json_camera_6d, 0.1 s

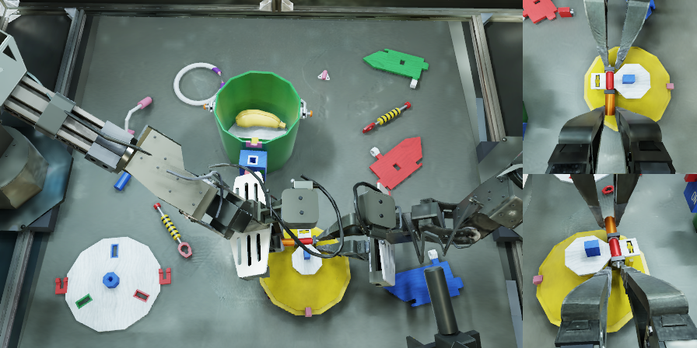R 99 110 792, -86 19 47, 4 -90 43, 8. L 29 107 784, 50 35 79, 5 90 -43, 11. Camera 836, -1 -44 -90
{"right": {"position": [0.099, 0.110, 0.792], "rotation": [-0.506, -0.395, -0.767, 0.044, -0.900, 0.434], "gripper": 0.008}, "left": {"position": [0.029, 0.107, 0.784], "rotation": [0.865, -0.251, -0.434, 0.047, 0.903, -0.427], "gripper": 0.011}}

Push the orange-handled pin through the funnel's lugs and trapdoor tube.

{"right": {"position": [0.104, 0.110, 0.793], "rotation": [-0.507, -0.394, -0.767, 0.040, -0.899, 0.435], "gripper": 0.008}, "left": {"position": [0.027, 0.108, 0.783], "rotation": [0.866, -0.249, -0.434, 0.045, 0.903, -0.428], "gripper": 0.000}}
